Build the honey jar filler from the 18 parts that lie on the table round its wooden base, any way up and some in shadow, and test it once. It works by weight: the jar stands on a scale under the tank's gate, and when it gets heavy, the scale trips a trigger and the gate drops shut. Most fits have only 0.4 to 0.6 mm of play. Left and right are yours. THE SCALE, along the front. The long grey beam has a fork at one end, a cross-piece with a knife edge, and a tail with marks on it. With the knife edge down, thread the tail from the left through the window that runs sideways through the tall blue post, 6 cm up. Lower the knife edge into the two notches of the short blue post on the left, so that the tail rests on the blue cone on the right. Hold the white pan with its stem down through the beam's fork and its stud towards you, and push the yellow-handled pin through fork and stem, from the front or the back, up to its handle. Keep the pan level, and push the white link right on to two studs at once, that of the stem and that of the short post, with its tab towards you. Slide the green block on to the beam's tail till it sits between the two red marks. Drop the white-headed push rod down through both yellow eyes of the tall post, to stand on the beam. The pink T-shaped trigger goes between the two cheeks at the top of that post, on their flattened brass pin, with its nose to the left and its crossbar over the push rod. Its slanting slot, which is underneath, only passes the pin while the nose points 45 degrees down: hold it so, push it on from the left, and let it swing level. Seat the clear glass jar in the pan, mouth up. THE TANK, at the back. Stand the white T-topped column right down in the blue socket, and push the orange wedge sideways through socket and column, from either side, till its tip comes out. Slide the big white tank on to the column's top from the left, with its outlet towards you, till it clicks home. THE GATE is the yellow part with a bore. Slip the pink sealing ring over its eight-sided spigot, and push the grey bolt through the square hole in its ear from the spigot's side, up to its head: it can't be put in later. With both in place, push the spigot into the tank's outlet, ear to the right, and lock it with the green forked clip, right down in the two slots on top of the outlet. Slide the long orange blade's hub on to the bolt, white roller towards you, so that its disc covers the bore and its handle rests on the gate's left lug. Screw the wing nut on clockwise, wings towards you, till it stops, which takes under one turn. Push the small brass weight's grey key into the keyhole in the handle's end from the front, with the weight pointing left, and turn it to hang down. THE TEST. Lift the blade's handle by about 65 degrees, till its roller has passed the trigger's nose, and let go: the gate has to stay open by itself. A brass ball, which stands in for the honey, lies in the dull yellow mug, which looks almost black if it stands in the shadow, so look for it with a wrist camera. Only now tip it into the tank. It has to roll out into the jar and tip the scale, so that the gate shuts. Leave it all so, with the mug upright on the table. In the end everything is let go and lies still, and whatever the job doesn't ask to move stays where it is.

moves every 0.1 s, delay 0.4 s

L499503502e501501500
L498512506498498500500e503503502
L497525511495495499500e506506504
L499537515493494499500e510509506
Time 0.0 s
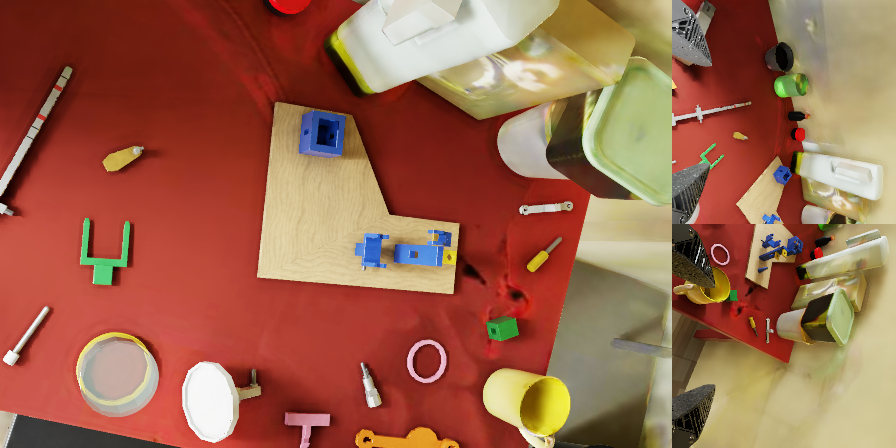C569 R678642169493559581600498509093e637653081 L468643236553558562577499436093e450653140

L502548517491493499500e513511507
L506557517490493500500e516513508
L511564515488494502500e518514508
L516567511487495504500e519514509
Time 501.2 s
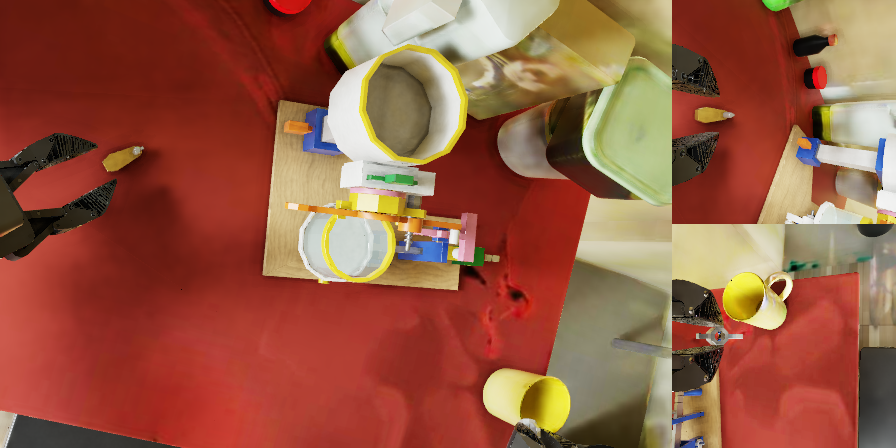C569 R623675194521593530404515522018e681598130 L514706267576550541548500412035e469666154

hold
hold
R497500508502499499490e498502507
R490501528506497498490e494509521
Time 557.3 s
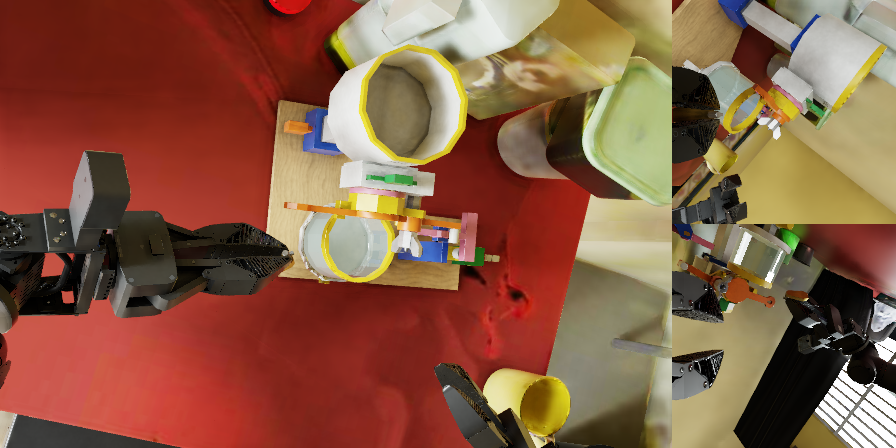C569 R592663212430475567482416449027e673629107 L559667237600506496500437422008e455657167

hold
hold
L507498500497501499493e505502504
L524497499491502498493e517507513
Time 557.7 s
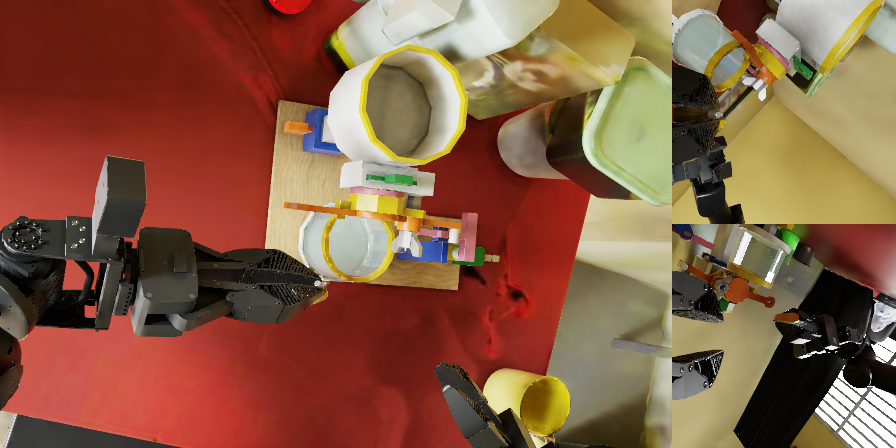C569 R592663212430475567482416449027e673629107 L561664235600502494496436423008e459659169

L546494493484506498493e532511525
L562488482481511498493e544511534
L564481471483516499493e547506538
L554480466488517501493e542501535
L535486475494513502493e529498524
L515493490498506501493e513499511
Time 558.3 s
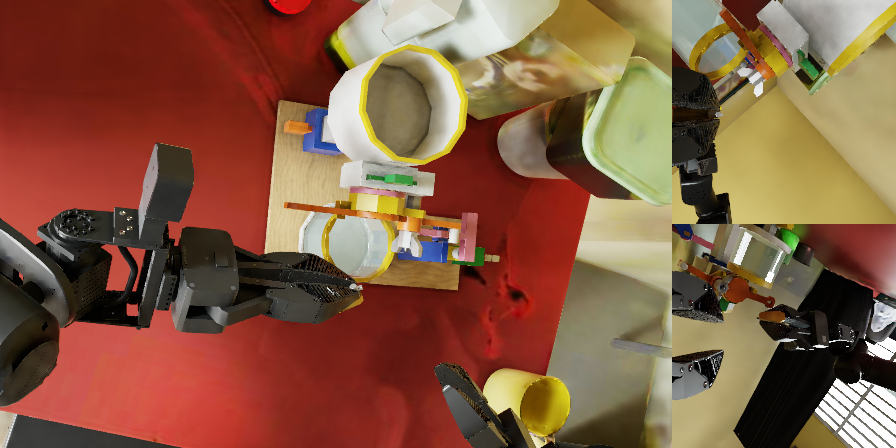C569 R592663212430475567482416449027e673629107 L579661230599498483488420441008e469661177

L504499499
hold
hold
hold
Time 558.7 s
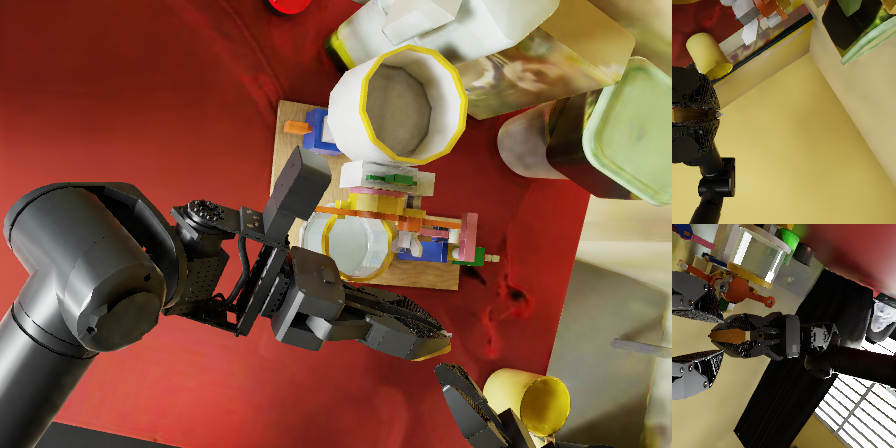C569 R592663212430475567482416449027e673630107 L590657222595497469481416450008e479662185

R497499503500500500507
R494498506500500501507
R493496507500500501506
R494497506e501500509
R495497505500500501500e502499510
R495498504
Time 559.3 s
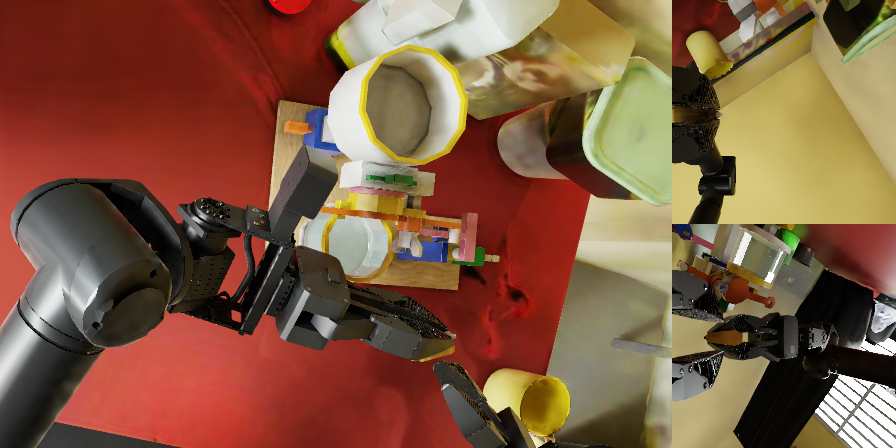C569 R590662213430474567482416449032e673630108 L591657222595497469481415450008e480662186

R496498505500500501500
R497498504
R498500502
R498500502
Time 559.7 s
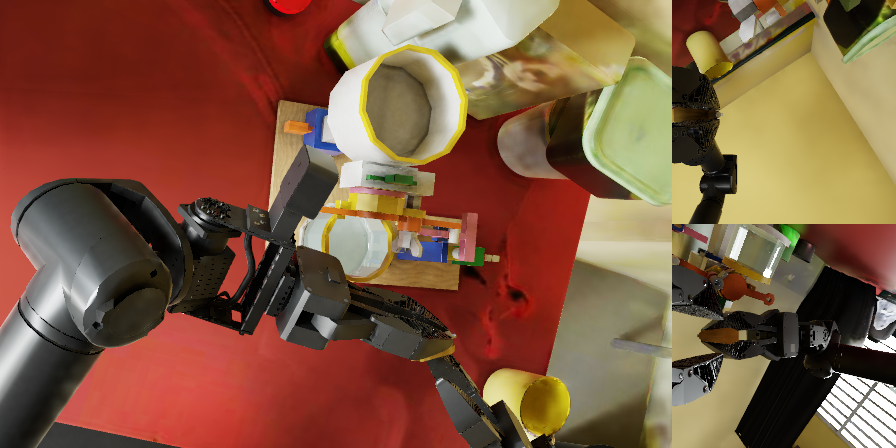C569 R588661215431474567483415449034e672631111 L591657222595497469482415450008e480662186

R497500503
R497499503
R498499503
R498499502
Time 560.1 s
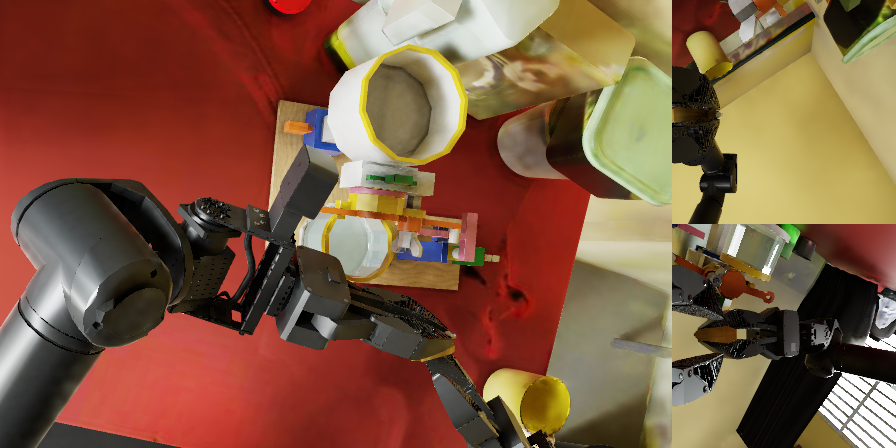C569 R587660217431473567484415449034e672632112 L591657222595497469482415450008e480662186

R498499502
R498499502e501499505
R498499502e501498505
R498499502
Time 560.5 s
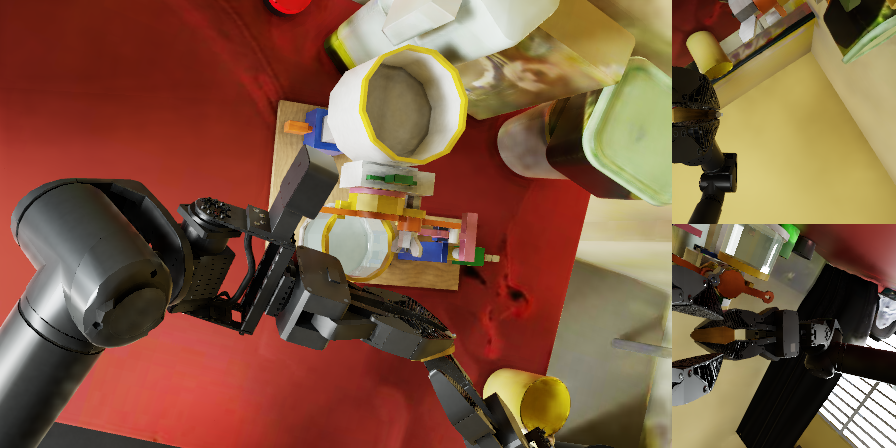C569 R586660218431473567484415449034e672632112 L591657222595497469482415450008e480662186

R499500502
R499499502
R499500501
R499500501
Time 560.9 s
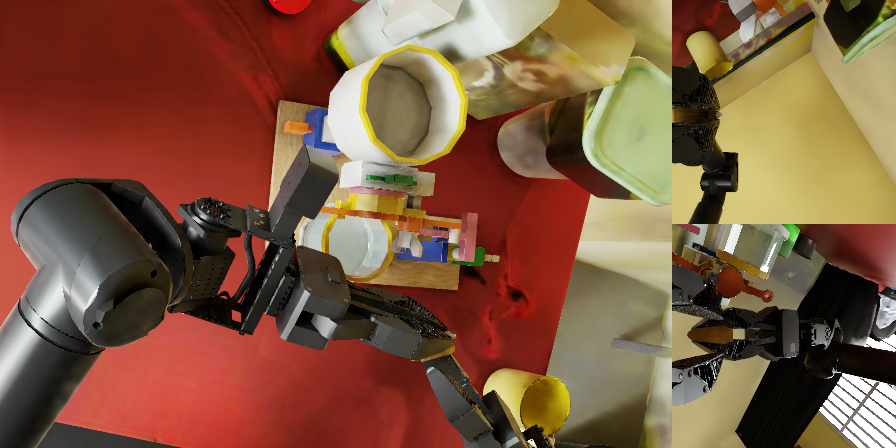C569 R585660219431473567484415449034e672632114 L591657222595497469482415450008e480662186

R498500501
R498500502
R498500502
R498500502
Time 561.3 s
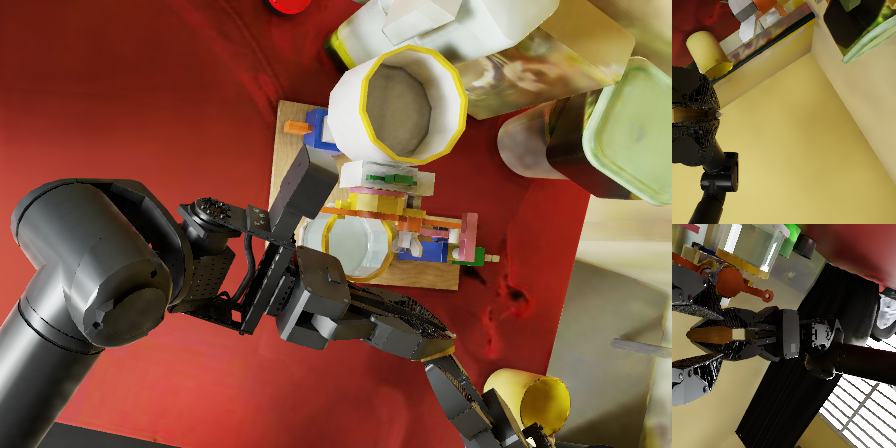C569 R585659219431473567484415449034e672633114 L591657222595497469482415450008e480662186

hold
R500500500499500500465
R501501500499500500465
R501500500500500500474
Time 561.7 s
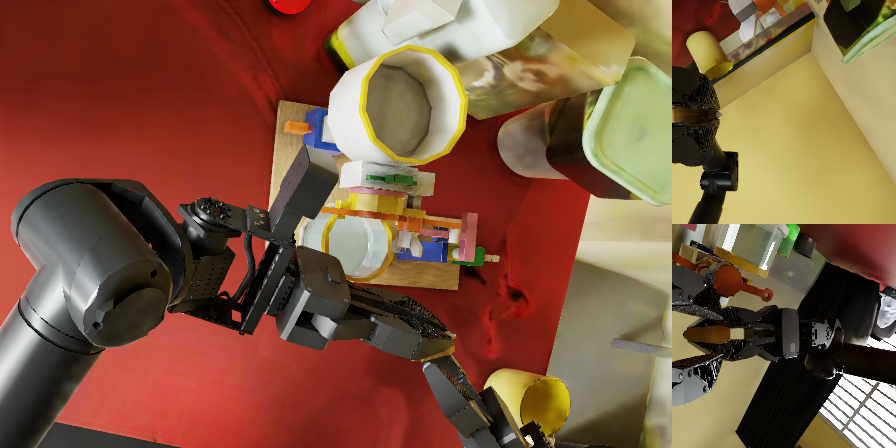C569 R584659220431473567484415449034e672633114 L591657222595497469482415450008e480662186

R501500500500500500481
R501500500500500500481
R501500500500500500481
hold
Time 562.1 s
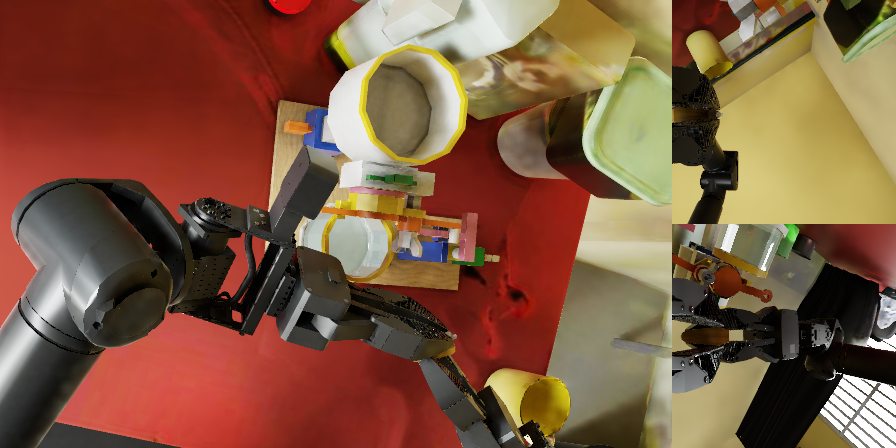C569 R584659220431473567484415450019e671633115 L591657222595497469481415450008e480662186

hold
hold
hold
L500500500500499500514
L500500500500499500509
L499500500500500499507
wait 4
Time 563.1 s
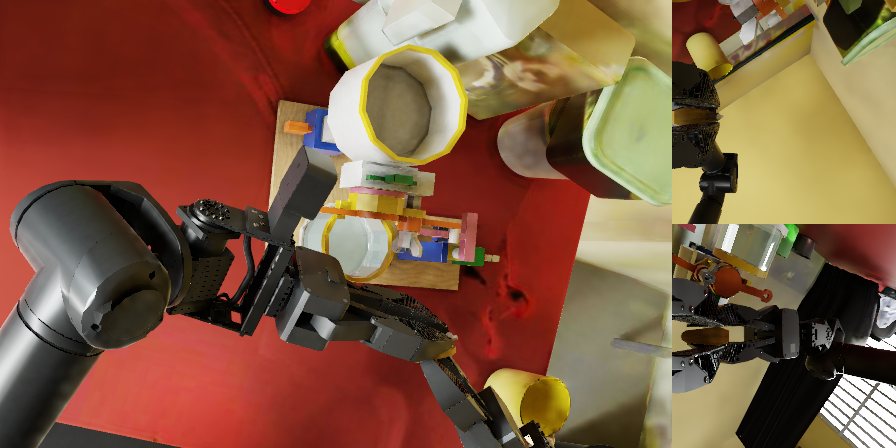C569 R584659220431473567484415450019e672633114 L590657222595497470482416450015e480662186

L496499501
L492500502
L491500503
L481490506e480490507
L472479509e472484511
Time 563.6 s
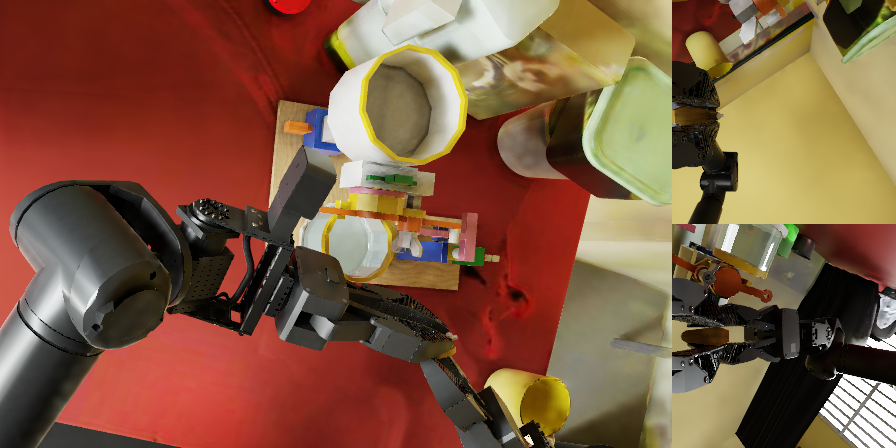C569 R584659220431473567484415450019e672633114 L590657222595497469481416450015e478661186

L479487509
L493496504
hold
hold
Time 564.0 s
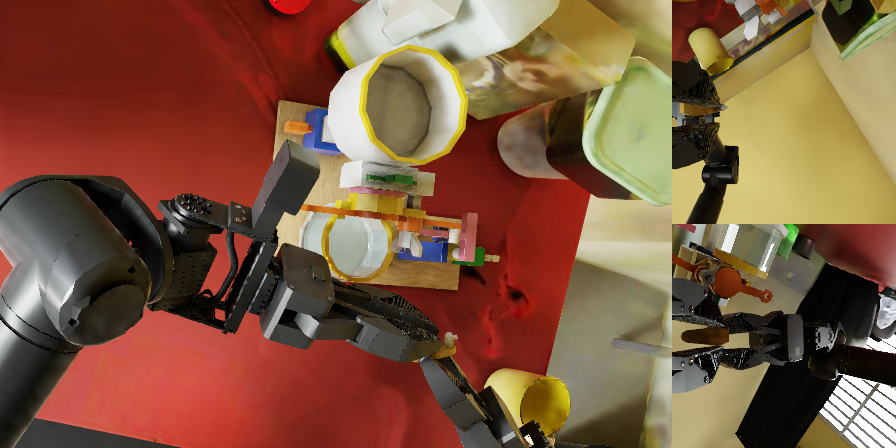C569 R584659220431474567484415450019e672633114 L582652224595496469481415450015e474659187

hold
L495507502504499504500e494497501
L482525510514498513500e479488504
L464543520525497523500e463476506
L451544526530498527500e455468506
L450534525528500524500e460467504
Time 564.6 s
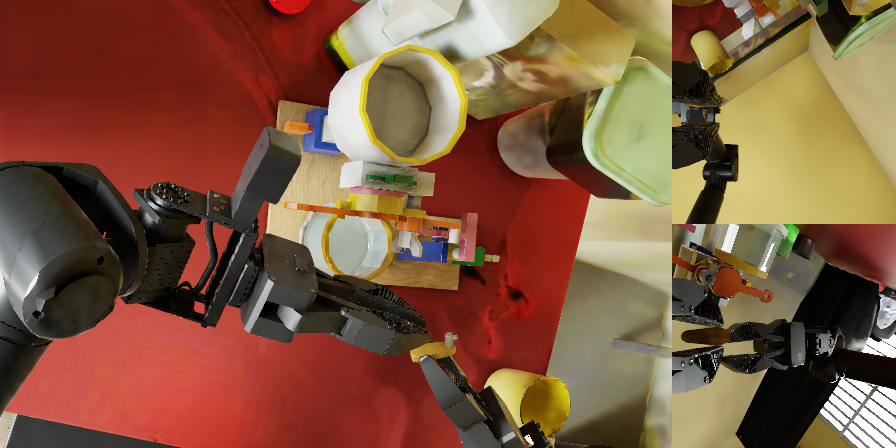C569 R584659220431474567484415450019e672633114 L580654226595503470486417446015e467655189

L464519517520501516500e473476502
L484507505508501507500e488489500
L497502498
L500502498
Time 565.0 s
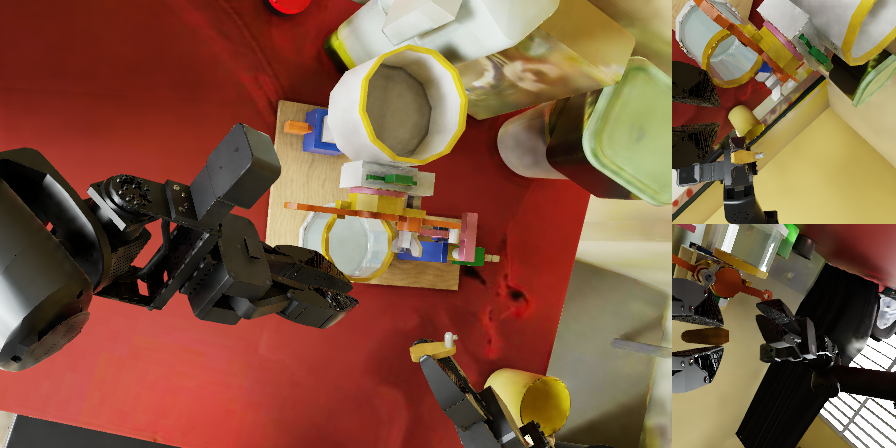C569 R584659220431474567484415450019e672633114 L562670236589543482511443419015e456647191

hold
hold
L499509506503499503500e501499502
L497529521509497512500e504497508
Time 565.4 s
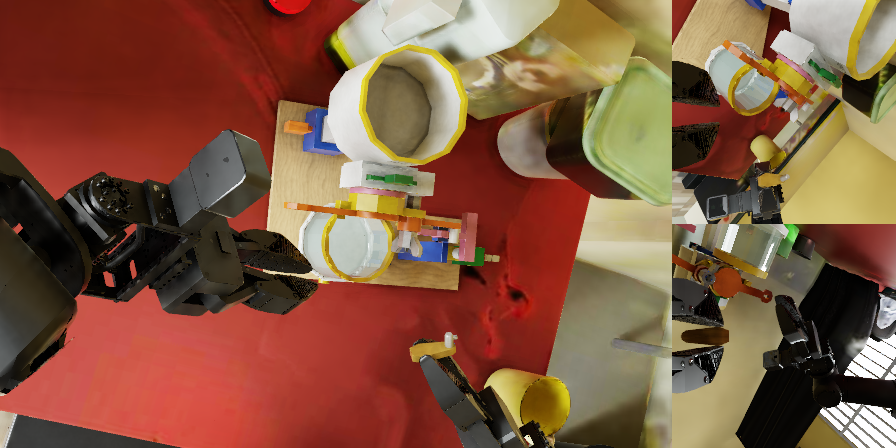C569 R584659220431473567484415450019e672633114 L560671237587547483513447416015e453643191

L491549539516494522500e508494517
L483555552521493527500e511491521
L476549558523494528500e511489521
L475534553521495524500e509489519
L482518536514497515500e506492512
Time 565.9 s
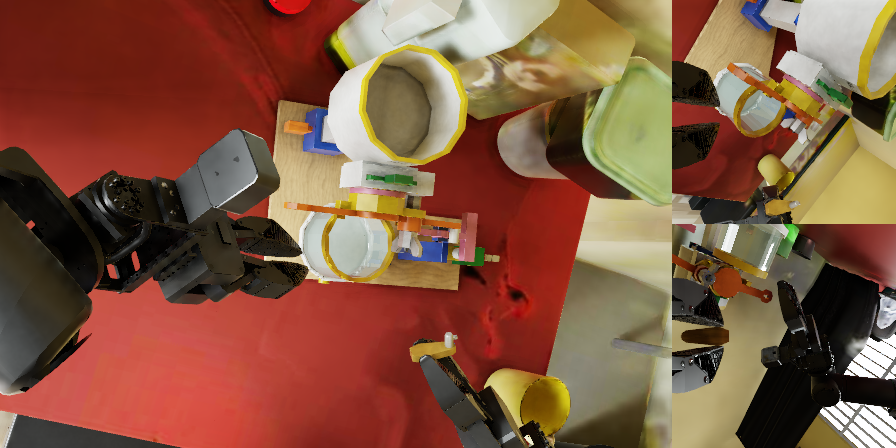C569 R584659220431473567484415450019e672633114 L557685249575566499528466410015e454642195

L492507515506499506500e502496505
L498502503
hold
hold
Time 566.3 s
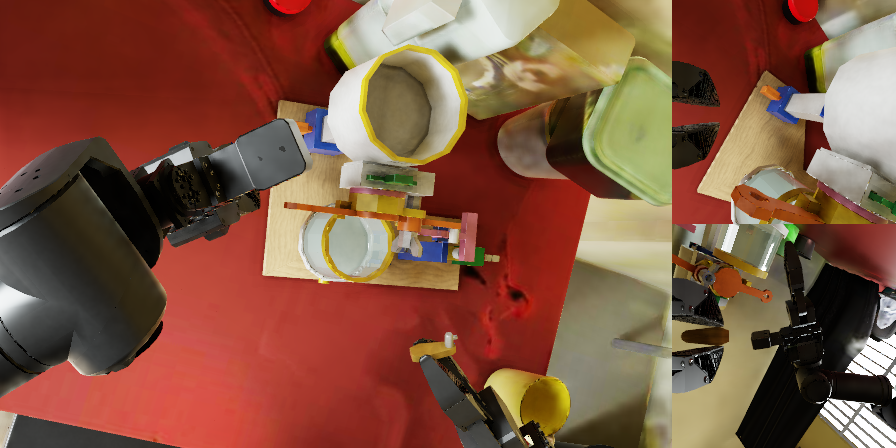C569 R584659220431473567484415450019e672633114 L549697267554582522539499408015e457639200

hold
R499499500e500500500
R496499499500499500490e501499502
R491498498499497499490e503496506
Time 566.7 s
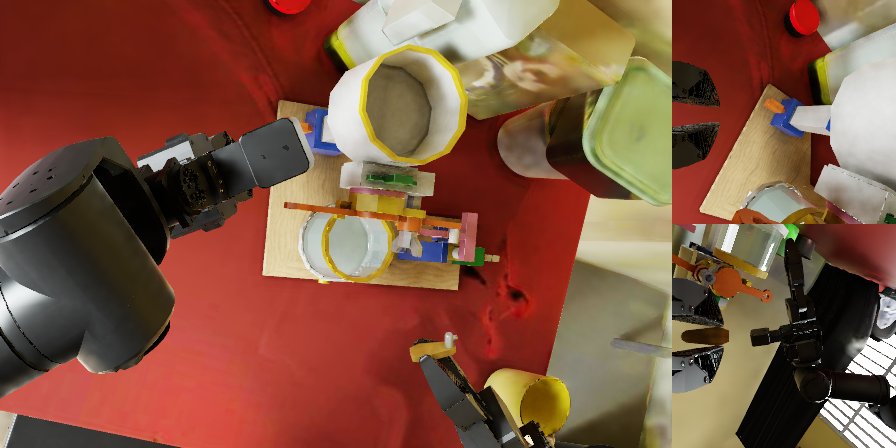C569 R584659220431473567484415450020e672633115 L549697267553582523539500408015e457639201

R486499497497495498490e504493508
R484499495497494497490e506489510
R484500493496493495490e507486511
R482501491495492494490e508483512
R483501490495492493490e508481512
R484503487495492492490e508479512
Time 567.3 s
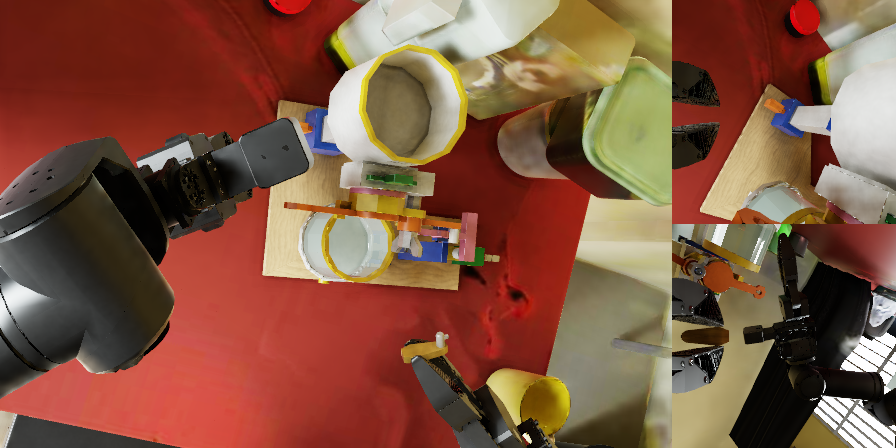C569 R579658220427476564485414451020e673631118 L549697267553582523539500408015e457639201

R486504485494492491490e509476510
R489506484493492491490e508475509
R492507483493493490490e508474506
R496509481493494489490e507473503
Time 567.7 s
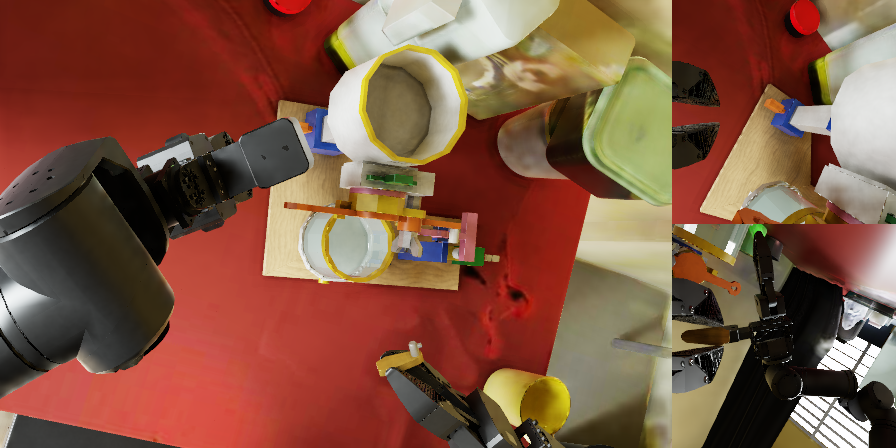C569 R572658216418490556481412456020e676623123 L549697267553582523539500408015e457639201

R499509480493495489490e507472500
R502509480493496489490e506473498
R504509480494496489490e505474495
R506508480494497489490e504476493
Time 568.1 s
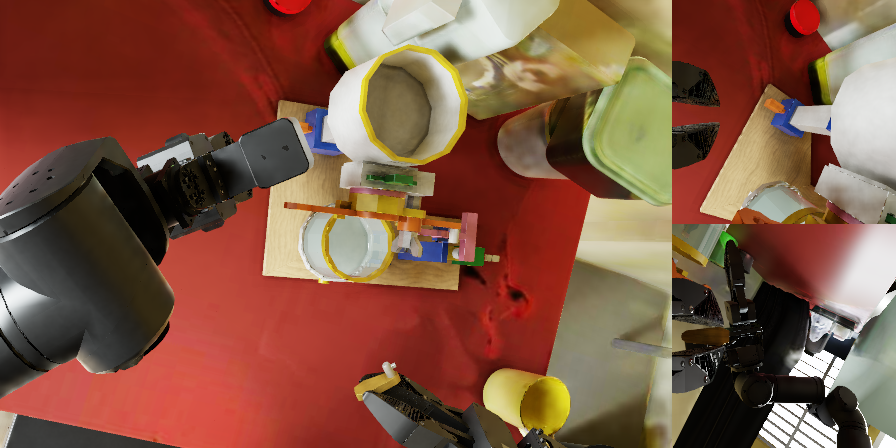C569 R568661209413507548472412462020e679613125 L549697267553582523539500408015e457639201

R508507480494498490490e503478490
R507506480494498491490e502481489
R507505482494499492490e502483489
R506503483495499493490e501486488
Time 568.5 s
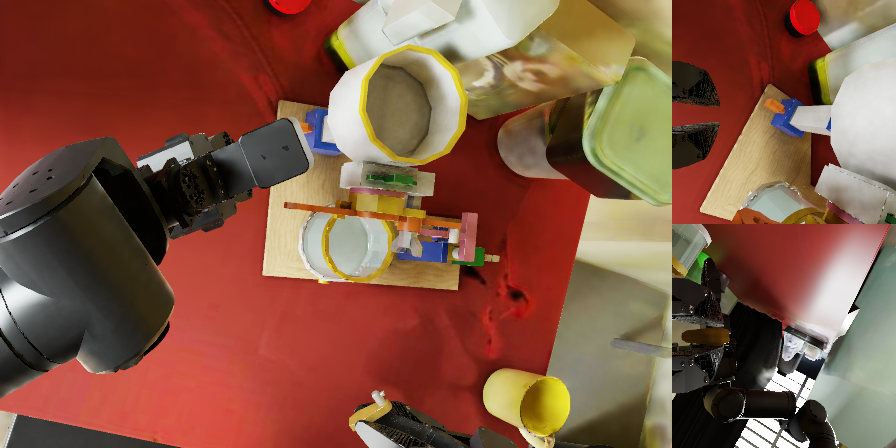C569 R569664201413524542460414468020e681603124 L549697267553582523539500408015e457639201

R505502483496499494490e501488488
R504502485496500495490e500491488
R503501486497500496490e500493489
R502501488497500497490e500495490
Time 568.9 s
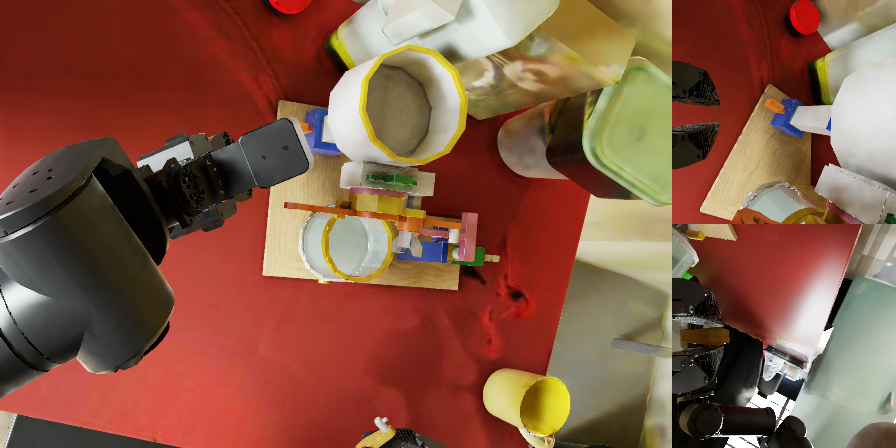C569 R571666195415536538452416473020e682597121 L549697267553582523539500408015e457639201

R501501489498500497490e500496492
R501500492e500498494
R500500494499500499490e500499496
R500502497e500501498
